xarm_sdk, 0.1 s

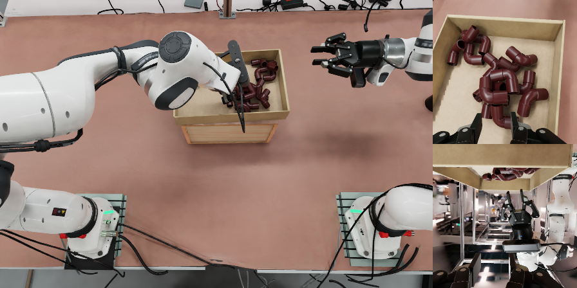R 427 -245 408, 0 100 -1, -100 0 -1, 40. L 384 2 302, 25 -36 -90, -95 -27 -16, 41. Camera -55 34 1047, 32 2 -95, -1 -100 -2
right.set_servo_cartesian([426.5, -244.7, 407.5, -135.1, 89.1, -44.9])
right.set_gripper_position(383)
left.set_servo_cartesian([384.3, 2.4, 302.5, -170.2, -24.1, -78.4])
left.set_gripper_position(392)

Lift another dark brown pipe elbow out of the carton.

right.set_servo_cartesian([426.3, -243.7, 405.4, -269.1, 60.8, -179.3])
right.set_gripper_position(386)
left.set_servo_cartesian([383.1, 11.9, 302.2, -169.2, -24.2, -79.2])
left.set_gripper_position(391)
